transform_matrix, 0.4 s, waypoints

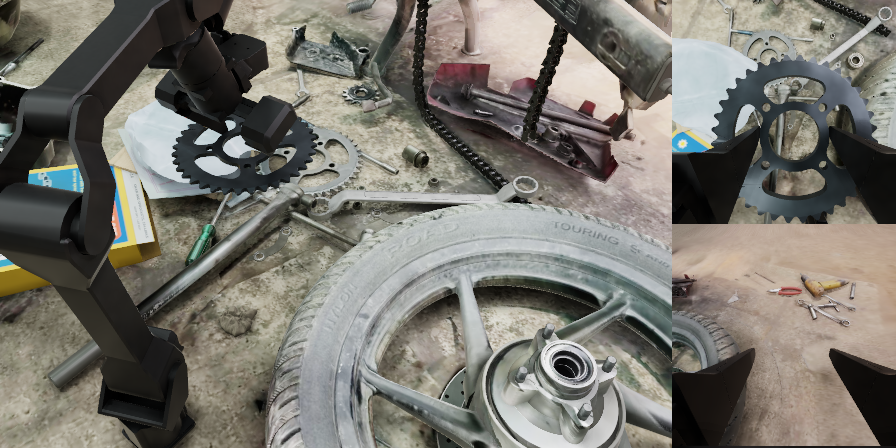R 351 -396 274, 75 2 -66, 1 -100 -2, 86. L 296 514 218, 37 2 -93, 7 -100 0, 74. Camera -117 22 695, 54 44 -71, 63 -78 -1
right matrix: 0.657 0.010 0.754 0.351 -0.006 -1.000 0.019 -0.396 0.754 -0.017 -0.657 0.274; gripper: 0.086
left matrix: 0.925 0.073 0.372 0.296 0.069 -0.997 0.023 0.514 0.372 0.004 -0.928 0.218; gripper: 0.074

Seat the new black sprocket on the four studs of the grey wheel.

left matrix: 0.816 -0.468 0.338 0.317 -0.434 -0.884 -0.175 0.412 0.381 -0.004 -0.925 0.227; gripper: 0.033
